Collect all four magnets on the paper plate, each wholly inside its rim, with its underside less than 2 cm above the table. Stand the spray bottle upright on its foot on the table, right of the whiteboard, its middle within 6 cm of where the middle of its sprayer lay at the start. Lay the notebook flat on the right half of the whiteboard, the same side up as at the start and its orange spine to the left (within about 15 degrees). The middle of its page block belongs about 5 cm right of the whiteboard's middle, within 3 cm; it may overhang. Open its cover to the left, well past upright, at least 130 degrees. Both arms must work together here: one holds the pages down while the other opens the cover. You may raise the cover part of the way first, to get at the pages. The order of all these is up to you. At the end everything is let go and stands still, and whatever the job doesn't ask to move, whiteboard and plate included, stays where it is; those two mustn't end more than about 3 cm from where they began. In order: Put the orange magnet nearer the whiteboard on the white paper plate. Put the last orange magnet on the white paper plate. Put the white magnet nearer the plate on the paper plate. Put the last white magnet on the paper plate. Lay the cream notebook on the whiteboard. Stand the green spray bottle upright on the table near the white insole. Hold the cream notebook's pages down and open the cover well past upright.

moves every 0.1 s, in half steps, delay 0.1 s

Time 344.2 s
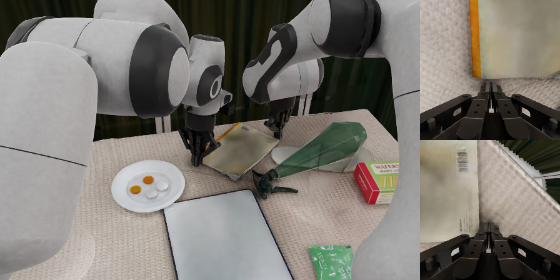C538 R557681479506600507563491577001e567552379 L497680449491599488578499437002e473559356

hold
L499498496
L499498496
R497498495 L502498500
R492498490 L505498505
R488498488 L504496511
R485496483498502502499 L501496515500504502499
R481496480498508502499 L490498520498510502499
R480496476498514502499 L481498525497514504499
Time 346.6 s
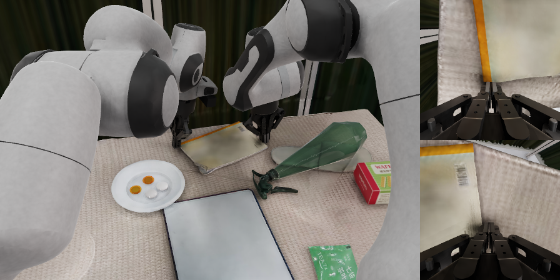C538 R546681473511599507591487540001e558550376 L482679468486599493540499409002e468573363

R469498429493530507499 L493500535500526500499
R469498427492530509499 L498500534500526500499
R468498425492528509499 L502500533502526500499
R468498425492528509499 L506502530502526500499
R468498425493528507499 L509502528500526500499
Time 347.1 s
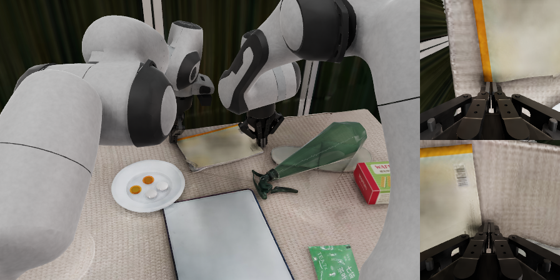C538 R544681468511599505596488524001e556548373 L480680473484599496524500403002e467578364

R468498425495528507499 L512502525500526500499
R467498426495526507499 L514502523500524498499
R468498433495522507499 L515502519500518498499
R471498437494518509499 L515500515500514498499
R474498446494512509499 L515502509500510498499
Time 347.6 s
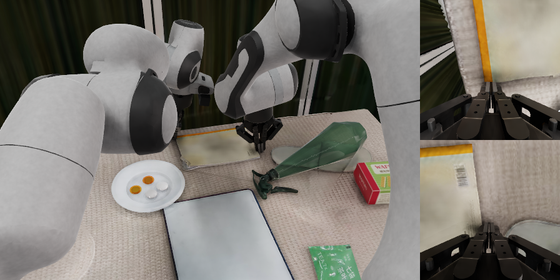C538 R542681463512599503599488510001e554545371 L479679477483599499510500400002e467582365

R477498453494508509499 L515502505498506498499
R482494458495504507499 L510498502
R485490460495504507499 L506492501
R493482462495504507499 L498484500
R501476462495504507499 L490476498
